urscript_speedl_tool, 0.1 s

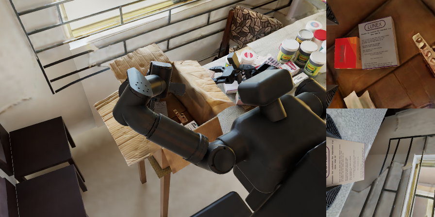R 243 1163 1056, -78 49 40, 46 0 89, 72. L -61 1112 808, -21 97 11, -3 10 -99, 92. Camera 1209, 1 81 58, 100 -1 0

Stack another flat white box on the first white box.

speedl(in_tool([0.003, -0.003, -0.006, 0.00, 0.00, 0.00]), a=5) # right
rq_move(32) # right
speedl(in_tool([0.003, 0.009, 0.109, 0.00, 0.00, 0.00]), a=5) # left
rq_move(49) # left
